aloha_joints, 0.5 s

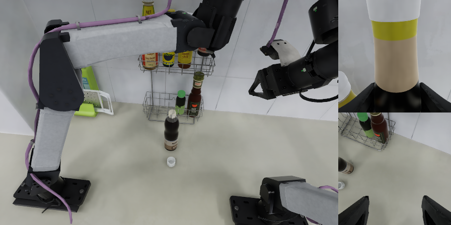R joints 10 53 75 -75 -8 -10, 204 -248 305, 56 24 -79, 40 -92 0, 54. L joints -62 119 121 -13 -57 -5, 386 -112 407, 99 -7 -11, -8 -99 -9, 43. Camera -170 -30 548, 72 4 -69, 9 -100 4
[-1.076, 2.078, 2.111, -0.233, -0.993, -0.081, 0.48, 0.182, 0.927, 1.301, -1.303, -0.144, -0.179, 0.60]

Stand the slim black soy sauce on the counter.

[-1.075, 2.056, 2.110, -0.183, -1.001, -0.077, 0.28, 0.182, 0.927, 1.301, -1.303, -0.144, -0.179, 0.61]
